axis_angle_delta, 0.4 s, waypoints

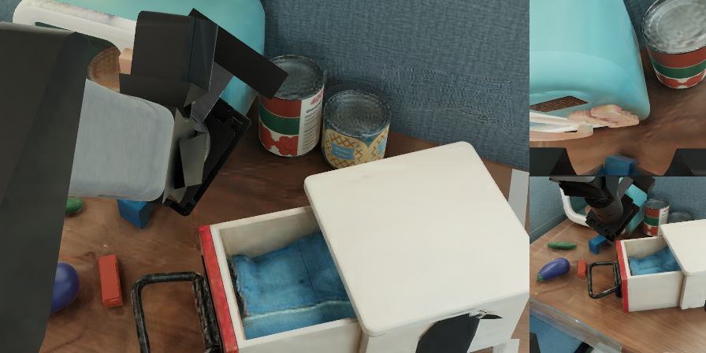R 395 121 31, 66 27 -70, -6 -91 -41, 30. Camera -8 -147 589, 60 24 -76, 37 -93 0

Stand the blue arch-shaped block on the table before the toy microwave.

position: 0.0 0.1 0.0; rotation: 0.35 -0.86 -0.36 0.2; gripper: 4.6
